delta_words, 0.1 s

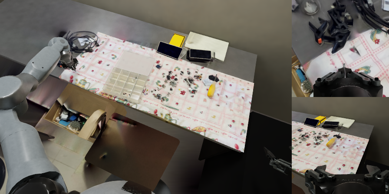R 508 645 109, -3 58 82, 100 1 3, 101. L -473 868 645, -17 95 26, 83 0 56, 4. Camera 879, 0 89 45, 100 0 0

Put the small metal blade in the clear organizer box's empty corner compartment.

L up 5 near 2 close 4
